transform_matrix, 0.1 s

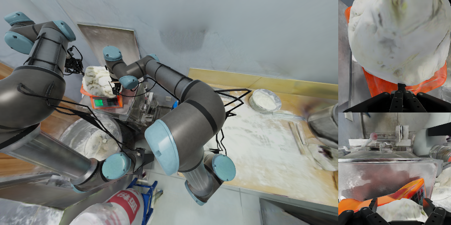R 486 370 196, 5 35 -93, -98 18 2, 87. L 579 631 252, -4 -12 -99, -96 29 0, 0. Camera 61 0 770, 39 1 -92, 1 -100 -1
right matrix: -0.176 -0.983 0.049 0.486 -0.918 0.182 0.352 0.370 -0.355 0.016 -0.935 0.196; gripper: 0.087
left matrix: -0.286 -0.958 -0.041 0.579 -0.950 0.288 -0.123 0.631 0.130 0.004 -0.992 0.252; gripper: 0.000

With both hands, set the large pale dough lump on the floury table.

right matrix: -0.167 -0.984 0.062 0.486 -0.911 0.178 0.372 0.372 -0.377 0.006 -0.926 0.225; gripper: 0.088
left matrix: -0.289 -0.956 -0.038 0.578 -0.947 0.292 -0.132 0.624 0.137 -0.002 -0.991 0.274
